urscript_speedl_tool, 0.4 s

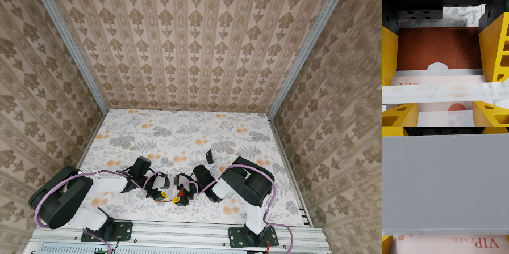R -68 823 296, -90 43 1, 2 1 100, 85. L -103 812 293, 79 61 -5, -4 -2 -100, 42. Camera 837, 1 76 65, 100 -1 0

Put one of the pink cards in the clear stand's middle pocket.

speedl(in_tool([0.000, 0.000, 0.000, -0.01, 0.00, 0.00]), a=5) # right
rq_move(29) # right
speedl(in_tool([-0.001, 0.001, 0.000, 0.01, 0.01, 0.01]), a=5) # left
rq_move(143) # left
